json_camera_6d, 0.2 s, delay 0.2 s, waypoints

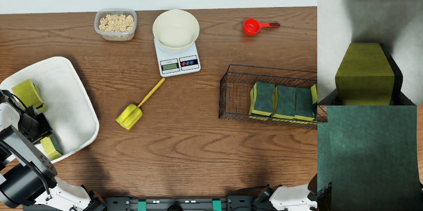R 526 9 838, 7 -15 99, 99 11 -6, 72. L -380 105 896, 6 36 93, 83 -54 16, 28. Camera 915, -4 -34 -94
{"right": {"position": [0.526, 0.009, 0.838], "rotation": [0.098, -0.983, -0.153, 0.993, 0.108, -0.056], "gripper": 0.072}, "left": {"position": [-0.380, 0.105, 0.896], "rotation": [-0.561, -0.759, 0.332, 0.826, -0.540, 0.160], "gripper": 0.028}}

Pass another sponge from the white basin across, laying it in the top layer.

{"right": {"position": [0.504, -0.012, 0.783], "rotation": [0.085, -0.983, -0.165, 0.993, 0.098, -0.070], "gripper": 0.072}, "left": {"position": [-0.384, 0.077, 0.821], "rotation": [-0.557, -0.767, 0.319, 0.829, -0.536, 0.160], "gripper": 0.025}}
